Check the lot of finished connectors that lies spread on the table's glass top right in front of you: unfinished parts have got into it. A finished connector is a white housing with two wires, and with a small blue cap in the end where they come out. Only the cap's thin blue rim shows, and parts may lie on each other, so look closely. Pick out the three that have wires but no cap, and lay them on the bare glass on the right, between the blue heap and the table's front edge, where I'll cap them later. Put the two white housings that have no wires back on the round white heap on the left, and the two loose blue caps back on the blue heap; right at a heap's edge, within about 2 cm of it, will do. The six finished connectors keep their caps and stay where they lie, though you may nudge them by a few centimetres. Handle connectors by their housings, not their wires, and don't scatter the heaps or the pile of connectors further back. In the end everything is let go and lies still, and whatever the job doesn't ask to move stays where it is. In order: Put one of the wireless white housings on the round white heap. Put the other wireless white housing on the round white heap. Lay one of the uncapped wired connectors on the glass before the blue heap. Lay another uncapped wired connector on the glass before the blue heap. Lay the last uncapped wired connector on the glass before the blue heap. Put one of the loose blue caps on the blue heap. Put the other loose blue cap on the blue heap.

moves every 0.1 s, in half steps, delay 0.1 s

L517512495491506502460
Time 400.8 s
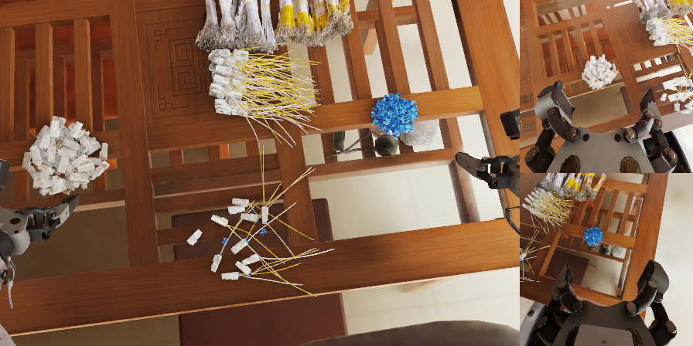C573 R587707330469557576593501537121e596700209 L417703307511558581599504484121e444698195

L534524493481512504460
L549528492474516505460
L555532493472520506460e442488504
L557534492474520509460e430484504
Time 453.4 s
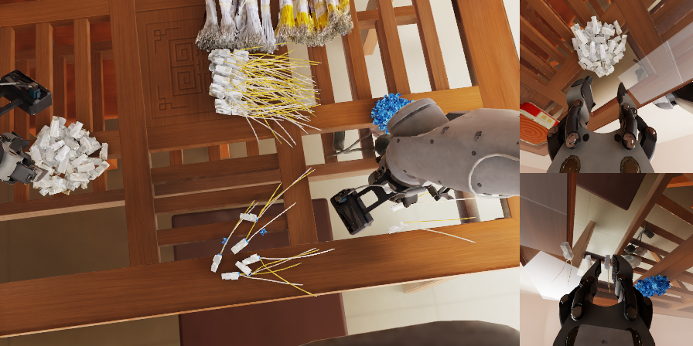C573 R554745317498600500451499587020e587618280 L409714318511597519582502443040e393640230

hold
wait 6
R498480498
R497460497
R482446496500498500500
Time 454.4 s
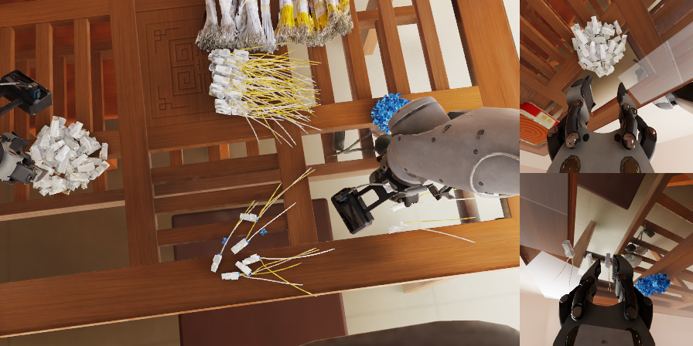C573 R554743317498600500452499588021e587617280 L409714318511597519582502443040e393640230

R471442494500496500500
R451458488502494500500
R438476483502492500500
R432494475500490500500
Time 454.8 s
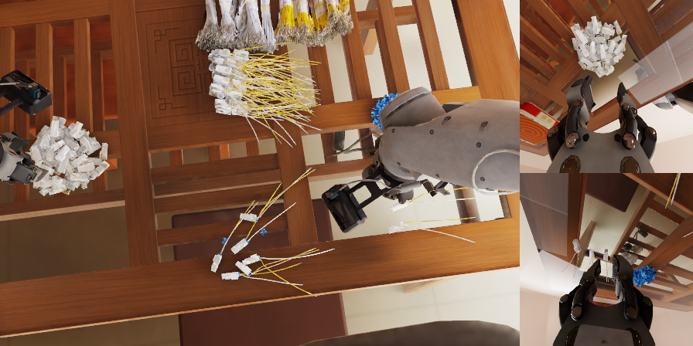C573 R548734315499600500451499587021e586611279 L409714318511597519582502443040e393640230

R431500477500490500500e470510506
R432504475500490500500e472514506
R430504473500492502500
R432504475500492502500
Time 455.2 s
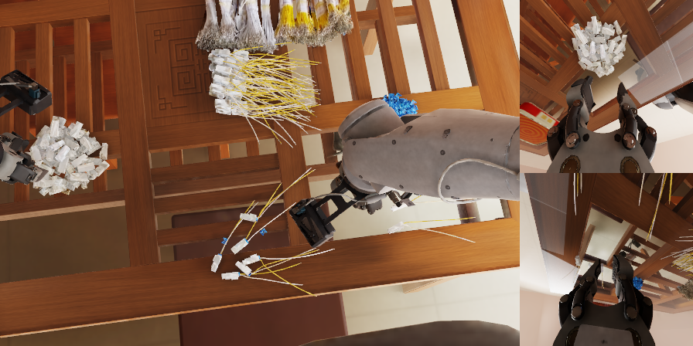C573 R535734311499600500446499584021e579612280 L409714318511597519582502443040e393640230

R431504477500490500500
R431504477500490500500
R430504475500492500500
R432504475502492500500
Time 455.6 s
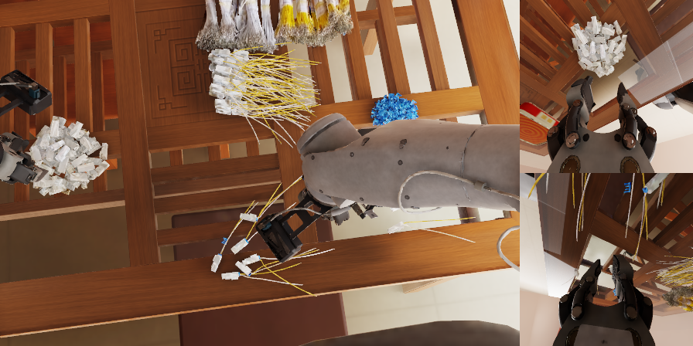C573 R522734306499600499441500581021e571614280 L409714318511597519582502443040e393640230

R433504478502492500500e465522501
R458504485e483520503
R462506486498496502500
R462508486
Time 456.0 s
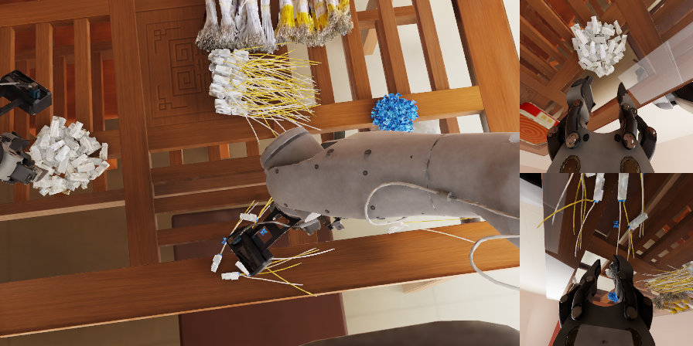C573 R512735303499600500439499579021e565617280 L409714318511597519582502443040e393640230

R458508485500496500500
R472506488
R477504491
R479506493
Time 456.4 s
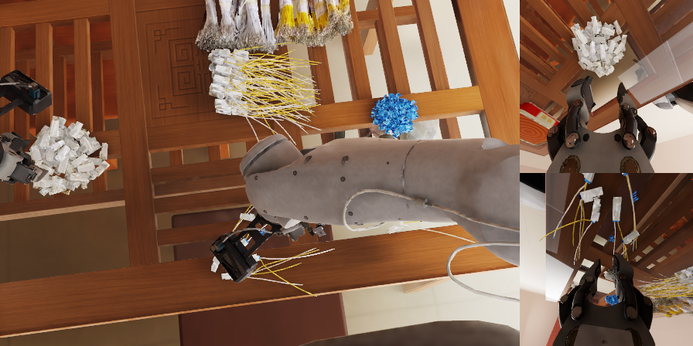C573 R506737301499600499437500578021e560619280 L409714318511597519582502443040e393640230

R479506493
R481506492
R483504492
R485504495
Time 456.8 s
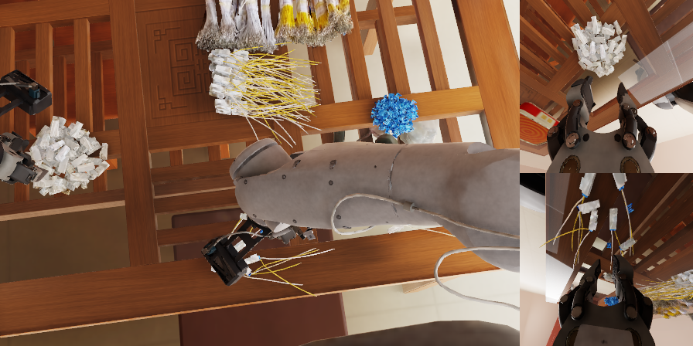C573 R503738300499600499437500578021e558620280 L409714318511597519582502443040e393640230

R485504495
R487504495
R491502496
R494500499
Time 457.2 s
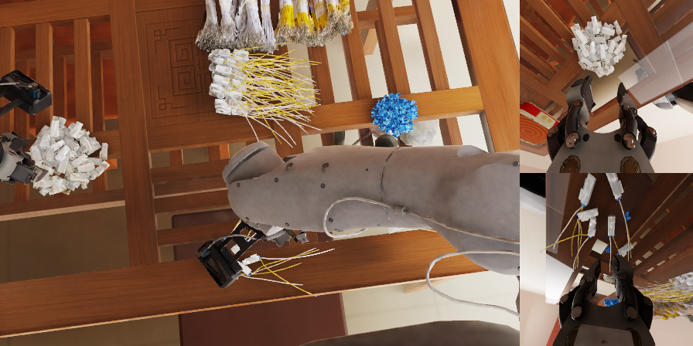C573 R501738299499600499437500578021e556621279 L409714318511597519582502443040e393640230

R496500499
hold
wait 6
R500512500
R500524498
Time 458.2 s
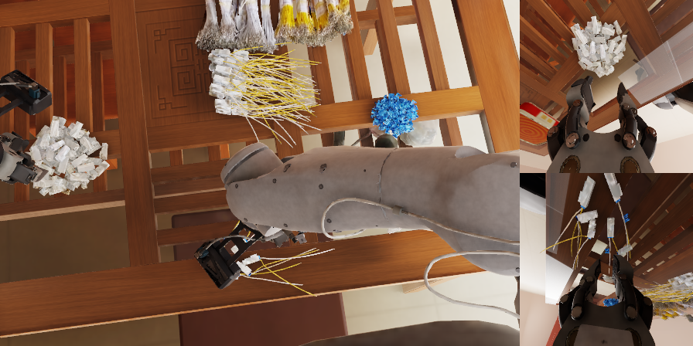C573 R500739299499600500437499578021e556622279 L409714318511597519582502443040e393640230

R500526498
R500524498
R502522500
R502522498e507526504
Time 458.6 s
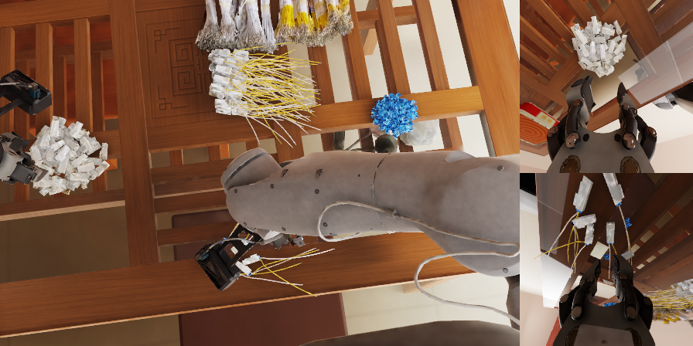C573 R500743299499600500437499578021e555625279 L409714318511597519582502443040e393640230

R502516500e509520504
R502508498
R503502503500500500479
R502502502500500500479
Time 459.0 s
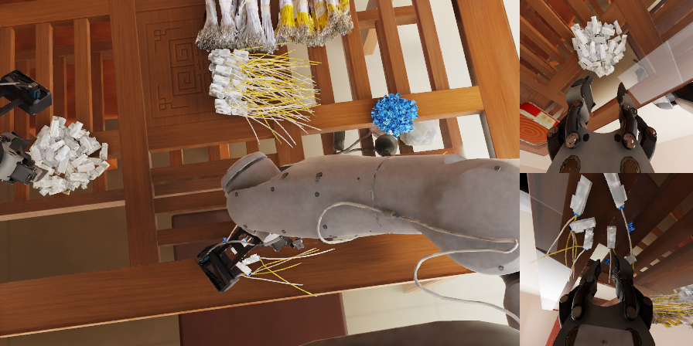C573 R500746298499600500437499577016e555628280 L409714318511597519582502443040e393640230

R502502500500500500490
R502500500500500500494
R502500500500500500494
R502500500500500500494
R502486500
R502470500
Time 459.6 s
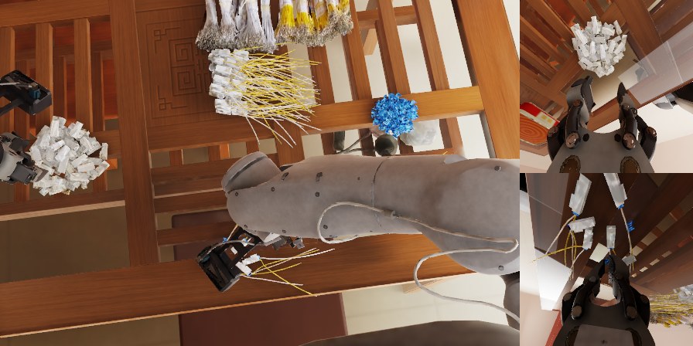C573 R500746298499600500437499577006e556628280 L409714318511597519582502443040e393640230

R500456502
R500450502
R500468502
R499488504e510498502
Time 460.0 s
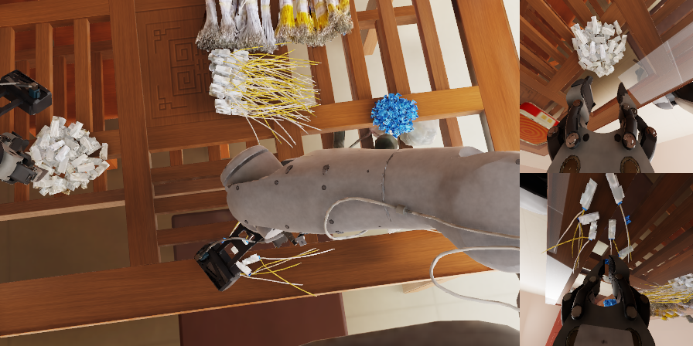C573 R500738298499600500437499577006e557623280 L409714318511597519582502443040e393640230

Re507506504
hold
hold
hold
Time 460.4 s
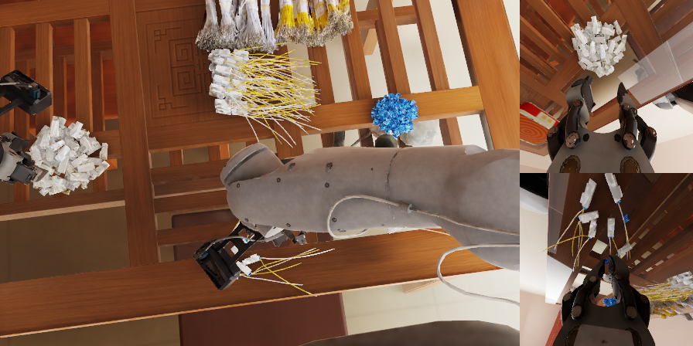C573 R500737298499600500437499577006e559622280 L409714318511597519582502443040e393640230

R516488514
R529478527500504500494
R543476540500514502494
R552482544497522503494
R558490547497530503494
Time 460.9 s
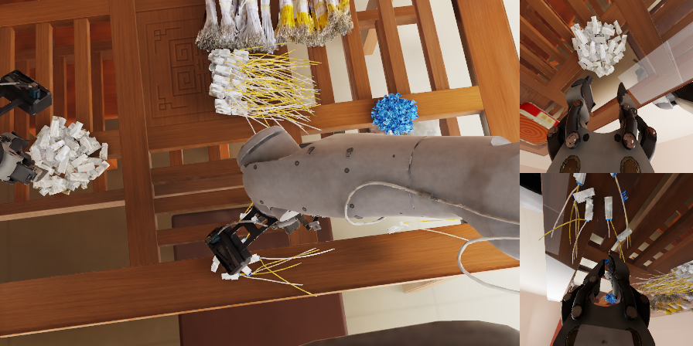C573 R506734304498600499441499581006e564620281 L409714318511597519582502443040e393640230

R557496549497534503494
R557498551499536504494
R559500551499538504494e556514504
R559500549499536506494e557518502
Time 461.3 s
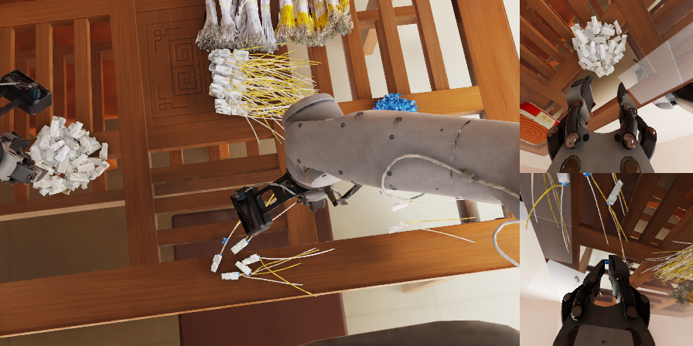C573 R517733313495600498462500592006e573620282 L409714318511597519582502443040e393640230

R555502548498538508494
R555502548499538506494
R557502549499536504494
R559502547501536504494
